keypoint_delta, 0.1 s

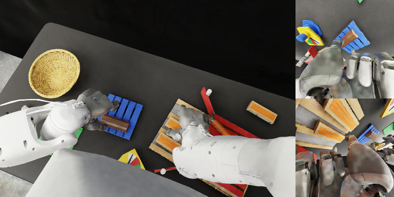R 94 786 215, -22 97 11, -55 -3 -83, 50, tips -49 -67 197, -47 -128 196, -21 -78 98, -2 -81 93, 17 -87 81. L -132 768 232, 1 100 -1, 35 0 94, 45, tips -49 72 198, -47 126 196, -19 78 100, 0 81 94, 19 84 83. Camera 842, 0 93 36, 100 0 0

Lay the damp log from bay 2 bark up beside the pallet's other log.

R501505500502500503497499495t500499500i500501500 L500500500501500504498500496t500500500i500500500
